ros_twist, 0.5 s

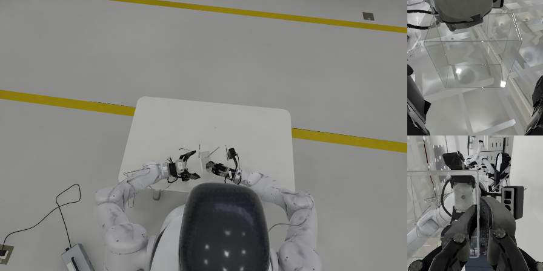R 420 34 159, 29 96 1, 0 1 -100, 2. L 411 79 198, 26 -96 13, 97 26 0, 119. Camera 26 37 1359, 42 3 -91, 10 -99 2

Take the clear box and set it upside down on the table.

right_twist: {linear: {x: 0.000, y: 0.001, z: 0.000}, angular: {x: 0.00, y: 0.00, z: 0.00}}
right_gripper: {position: 0.000}
left_twist: {linear: {x: 0.002, y: -0.028, z: -0.001}, angular: {x: 0.00, y: 0.00, z: 0.00}}
left_gripper: {position: 0.120}
